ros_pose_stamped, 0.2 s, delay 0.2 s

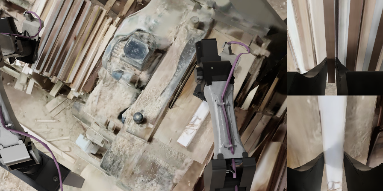R 437 -45 362, 28 -17 -95, -4 -99 16, 32. L 313 591 181, 47 9 -88, 17 -98 -1, 13. Camera 73 -29 1392, 25 15 -96, 52 -86 0
right_pose: {position: {x: 0.4375, y: -0.0451, z: 0.3618}, orientation: {x: 0.987, y: -0.009, z: 0.141, w: 0.083}}
right_gripper: {position: 0.0323}
left_pose: {position: {x: 0.3130, y: 0.5914, z: 0.1805}, orientation: {x: -0.966, y: -0.084, z: -0.244, w: 0.025}}
left_gripper: {position: 0.0126}

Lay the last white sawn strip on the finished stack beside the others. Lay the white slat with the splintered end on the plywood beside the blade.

right_pose: {position: {x: 0.4375, y: -0.0451, z: 0.3625}, orientation: {x: 0.987, y: -0.009, z: 0.141, w: 0.083}}
right_gripper: {position: 0.0559}
left_pose: {position: {x: 0.3125, y: 0.5908, z: 0.1794}, orientation: {x: -0.966, y: -0.084, z: -0.243, w: 0.024}}
left_gripper: {position: 0.0322}
